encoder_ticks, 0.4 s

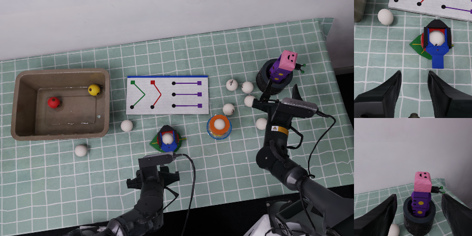R joints 22 81 -23 58 -55 -35, 353 -324 207, 90 -38 -22, -38 -92 7, 60. L joints -71 85 -43 42 46 -101, 190 68 110, 52 -3 -86, 0 -100 4, 39. Camera 123 6 1002, 22 -3 -97, -14 -99 0
2301,2966,1784,2706,1421,1646,60,1244,3018,1554,2524,2572,899,39

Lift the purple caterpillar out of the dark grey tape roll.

2227,2986,1759,2659,1484,1698,60,1244,3018,1554,2524,2572,899,40
